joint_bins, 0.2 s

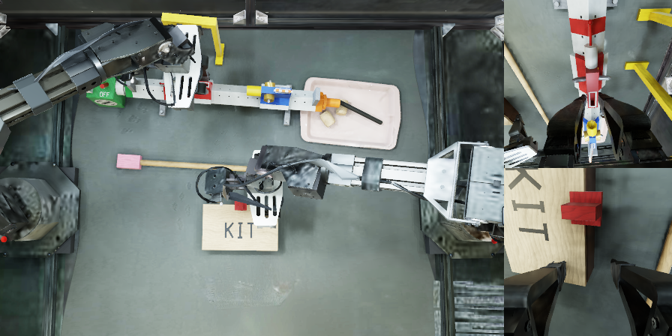R joints -11 25 3 17 65 -16, 13 -35 43, -27 -1 -96, 96 -2 -27, 42. L joints 38 15 5 -7 62 -136, 248 92 111, -1 -18 -98, 100 -7 1, 14. Camera -1 4 897, 10 -1 -99, 0 -100 1

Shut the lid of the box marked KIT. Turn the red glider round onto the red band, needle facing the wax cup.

128 128 127 128 128 128 182 128 128 128 128 128 128 0
